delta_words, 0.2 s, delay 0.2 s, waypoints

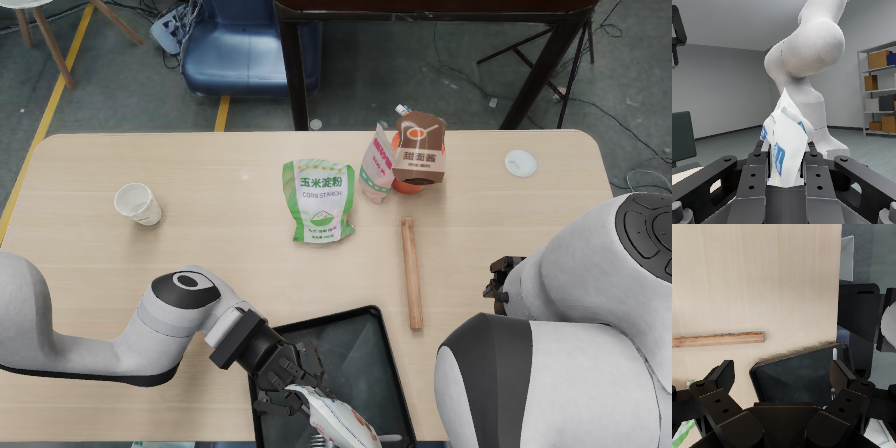R 202 562 91, 1 100 0, -4 0 -100, 85. L -31 687 -1, 76 -16 -63, -62 12 -77, 21. Camera 882, -1 92 39, 100 1 0

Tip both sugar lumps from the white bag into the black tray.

L right 10 down 14 away 37 tipnear 12 ccw 11 tipleft 1 close 1
